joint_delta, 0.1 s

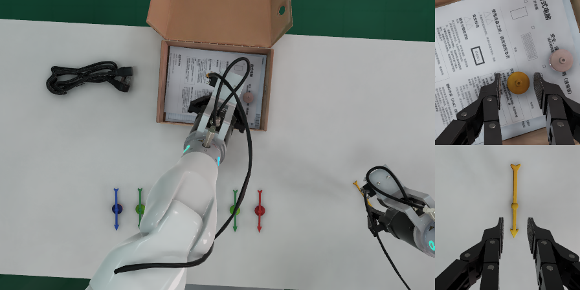R joints -60 56 64 63 -75 -76 81, 401 -312 49, -5 -4 -100, 57 -82 0, 25. L joints 70 -95 -59 -32 73 46 -107, 631 28 31, 39 -14 -91, -34 -94 0, 34. Camera 589 40 835, -7 0 -100, 2 -100 0

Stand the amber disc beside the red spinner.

R500500500500500500500499 L511497499511500495506501
